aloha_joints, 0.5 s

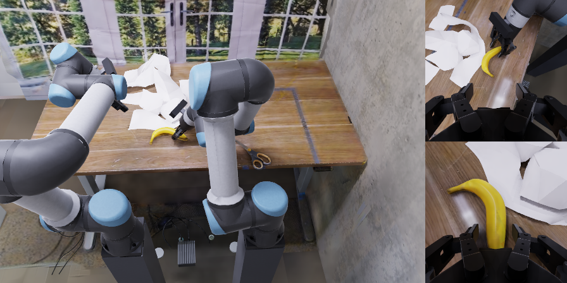R joints -170 -65 131 -177 -69 -43, 473 56 30, 27 42 -87, 83 -55 0, 55. L joints -184 -106 122 -118 -115 61, 407 246 287, 16 -44 -88, -93 -36 1, 70. Camera -543 -37 1143, 65 -4 -76, -6 -100 0
[-3.219, -1.850, 2.122, -2.059, -2.011, 1.072, 0.82, -2.971, -1.133, 2.282, -3.086, -1.200, -0.750, 0.65]

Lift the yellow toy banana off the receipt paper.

[-3.196, -1.826, 2.122, -2.086, -2.053, 1.126, 0.82, -2.968, -1.122, 2.274, -3.095, -1.202, -0.746, 0.65]
